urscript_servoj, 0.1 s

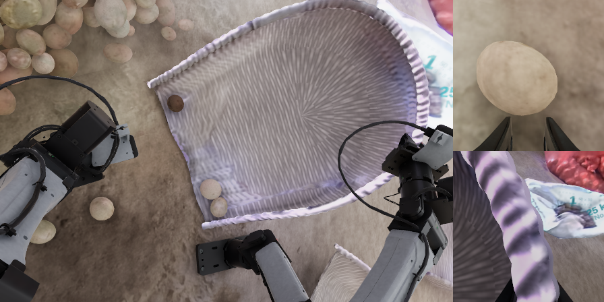R joints -54 55 61 -25 -11 -34, 221 -561 351, 70 -64 -32, -46 -75 48, 21. L joints -44 104 47 -1 18 26, 244 3 15, 15 -56 -81, -97 -25 0, 24. Camera 156 194 721, 10 -58 -80, -9 -81 58
servoj([-0.9417, 0.9578, 1.0668, -0.4380, -0.1949, -0.5967]) # right
rq_move(200) # right
servoj([-0.7651, 1.8180, 0.8176, -0.0248, 0.3083, 0.4586]) # left
rq_move(192) # left

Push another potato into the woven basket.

servoj([-0.9371, 0.9564, 1.0580, -0.4401, -0.2135, -0.6095]) # right
rq_move(255) # right
servoj([-0.8092, 1.9290, 0.9358, 0.0289, 0.2778, 0.3801]) # left
